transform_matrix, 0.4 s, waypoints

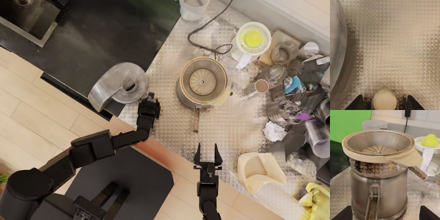R 432 -237 271, 87 48 -13, 48 -87 0, 59. L 496 69 19, 65 24 -72, 33 -94 -1, 39. Camera 386 -72 1392, 7 4 -100, 52 -86 0
right matrix: 0.113 0.485 0.867 0.432 0.065 -0.875 0.480 -0.237 0.991 0.003 -0.130 0.271; gripper: 0.059
left matrix: 0.684 0.333 0.649 0.496 0.235 -0.943 0.236 0.069 0.691 -0.009 -0.723 0.019; gripper: 0.039

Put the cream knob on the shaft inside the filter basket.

right matrix: 0.119 0.482 0.868 0.432 0.066 -0.876 0.478 -0.238 0.991 0.000 -0.136 0.271; gripper: 0.060
left matrix: 0.680 0.334 0.652 0.499 0.238 -0.943 0.235 0.072 0.693 -0.004 -0.721 0.022; gripper: 0.040
